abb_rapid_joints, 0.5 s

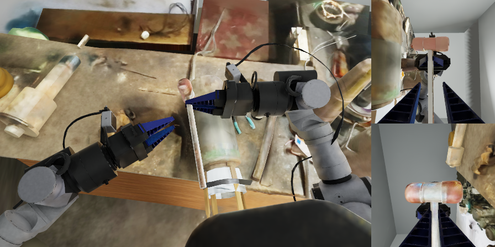R joints -41 -32 4 -87 -116 70 -64, 438 -11 242, 18 98 -1, 0 -1 -100, 13. L joints -21 70 -24 -125 153 18 86, 386 43 246, 45 -89 0, 1 0 100, 41. Camera 137 44 719, 46 -7 -89, -15 -99 0
T_ROB_R: MoveAbsJ [-40.9,-32.3,3.5,-87.2,-115.6,70.2,-64.5], vmax, fine, tool0;
T_ROB_R: g_MoveTo 13.1;
T_ROB_L: MoveAbsJ [-20.9,70.4,-23.5,-124.8,153.2,17.5,86.2], vmax, fine, tool0;
T_ROB_L: g_MoveTo 41.1;

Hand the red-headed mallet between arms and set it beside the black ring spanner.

T_ROB_R: MoveAbsJ [-41.3,-32.3,3.4,-87.1,-116.0,70.1,-64.5], vmax, fine, tool0;
T_ROB_R: g_MoveTo 0.0;
T_ROB_L: MoveAbsJ [-20.9,70.3,-23.5,-124.7,153.1,17.5,86.3], vmax, fine, tool0;
T_ROB_L: g_MoveTo 40.1;
